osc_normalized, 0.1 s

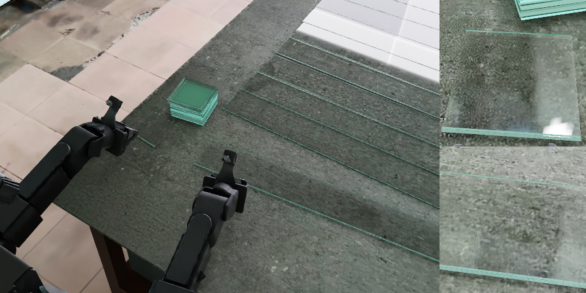R 581 -83 66, 84 19 -51, 23 -97 2, 37. L 572 235 67, 85 -1 -52, -2 -100 -1, 37. Camera -83 -476 1055, 56 36 -75, 55 -84 0

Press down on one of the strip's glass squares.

[0.062, 0.080, -0.026, 0.008, 0.033, 0.016, 0.54, 0.062, -0.001, -0.022, -0.001, 0.031, -0.012, 0.55]
